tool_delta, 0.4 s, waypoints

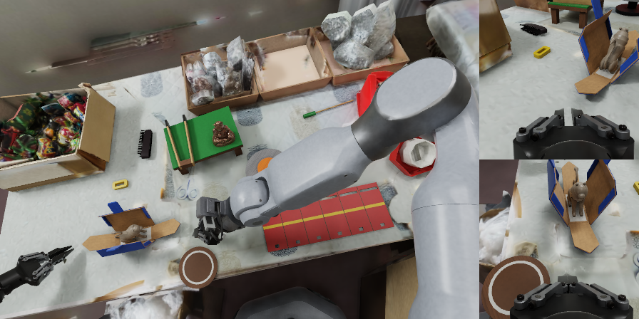R -245 819 167, -65 76 -6, -9 1 100, 0. L -614 817 138, 54 59 60, 74 0 -67, 11. Camera 851, -13 89 43, 99 14 0

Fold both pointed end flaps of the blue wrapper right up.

R508533520506534493500 L502522528499500499489
